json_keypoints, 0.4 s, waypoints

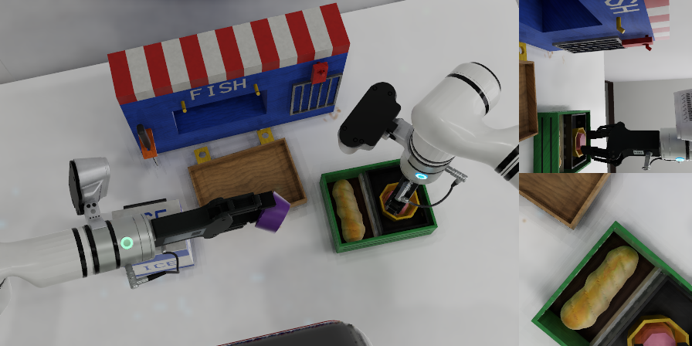R 350 -194 61, -1 -1 -100, 67 -74 0, 31. L 330 27 216, 12 -96 -24, 1 -24 97, 46. Camera 99 70 1032, 32 -6 -95, -19 -98 0
{"right": {"points": [351.9, -193.4, 181.0, 333.3, -175.4, 61.1, 367.6, -213.1, 61.0]}, "left": {"points": [315.7, 142.3, 244.8, 330.4, 18.7, 247.7, 329.8, 34.9, 183.4]}}

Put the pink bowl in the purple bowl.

{"right": {"points": [351.3, -193.7, 167.2, 333.9, -176.1, 47.2, 368.0, -212.9, 47.3]}, "left": {"points": [315.8, 142.3, 244.9, 330.4, 20.2, 241.8, 329.9, 33.5, 189.3]}}
